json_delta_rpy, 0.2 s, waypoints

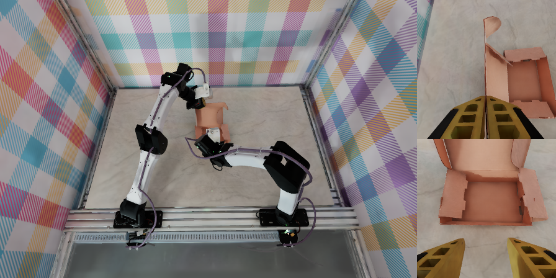R 318 -13 72, 68 8 -73, 10 -99 -1, 47. L 495 26 161, 11 -60 -79, -99 -5 -11, 1. Camera -162 0 963, 50 0 -86, -1 -100 -1

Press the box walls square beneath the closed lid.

{"right": {"position": {"x": 6.9, "y": 2.3, "z": -34.9}, "rotation": {"roll": -1.5, "pitch": -0.5, "yaw": -1.9}, "grip": 0.50}, "left": {"position": {"x": 1.1, "y": -1.2, "z": 2.1}, "rotation": {"roll": 0.1, "pitch": 0.1, "yaw": 0.0}, "grip": 0.00}}
